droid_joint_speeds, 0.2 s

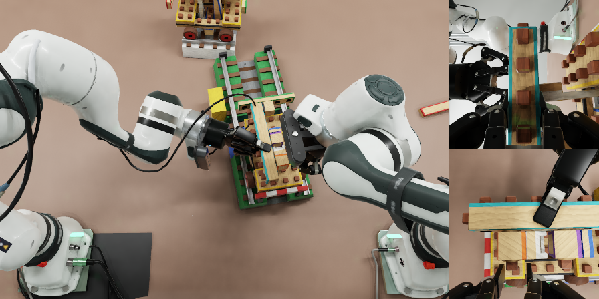R joints 22 -33 39 -156 42 135 -70, 190 -157 214, -2 25 -97, 99 15 2, 31. L joints -28 26 -24 -131 -114 109 -108, 214 -83 214, -34 -94 3, -1 -3 -100, 32. Camera -93 19 1035, 35 1 -94, 0 -100 -1

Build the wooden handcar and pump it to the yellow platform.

[0.00, -0.30, -0.20, 0.04, -0.10, -0.39, -0.01, 0.65, -0.01, 0.00, 0.01, 0.02, 0.01, 0.02, 0.00, 1.00]
